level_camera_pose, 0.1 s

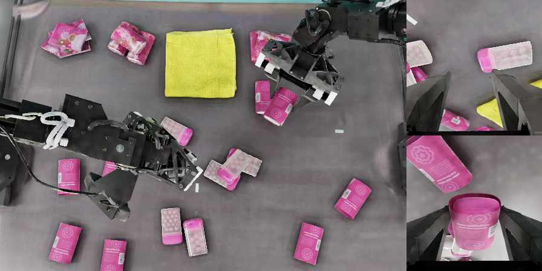R 158 734 284, -19 93 -31, 85 -1 -52, 41. L -54 731 178, 20 96 21, -74 1 67, 34. Camera 806, 0 96 28, 100 0 0
R539683321481593469585499448041 L487683295520596521426501567034

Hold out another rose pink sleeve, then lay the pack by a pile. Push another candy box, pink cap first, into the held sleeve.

R547684328493593463598499479030 L468685289513595528411499546046
